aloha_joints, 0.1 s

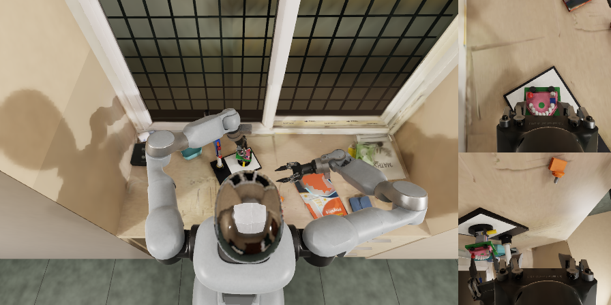R joints 5 24 -78 83 -114 -15 64, 390 -186 157, -6 91 -40, -97 4 22, 63. L joints -15 -72 73 -64 -33 32 56, 551 -40 103, -1 -30 -95, -99 13 -3, 55. Camera -151 26 1309, 50 2 -86, 0 -100 -2
[-0.255, -1.263, 1.275, -1.120, -0.575, 0.565, 0.970, 0.54, 0.080, 0.411, -1.362, 1.448, -1.984, -0.261, 1.123, 0.62]

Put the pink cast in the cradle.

[-0.250, -1.253, 1.272, -1.137, -0.576, 0.564, 0.957, 0.69, 0.080, 0.411, -1.362, 1.448, -1.984, -0.261, 1.123, 0.62]
